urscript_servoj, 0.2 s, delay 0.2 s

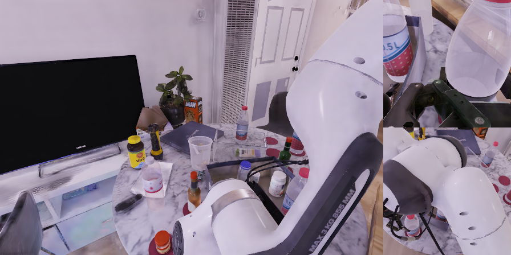R joints 38 46 10 -101 -16 83 -1, 282 236 121, -46 -77 -43, -86 51 0, 66. Camera 280 617 600, 63 -63 -46, -71 -70 -2
servoj([0.6634, 0.8109, 0.1799, -1.7554, -0.2821, 1.4500, -0.0259])
rq_move(63)

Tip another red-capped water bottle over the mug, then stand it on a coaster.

servoj([0.6647, 0.8075, 0.1744, -1.7628, -0.2799, 1.4529, -0.0288])
rq_move(181)
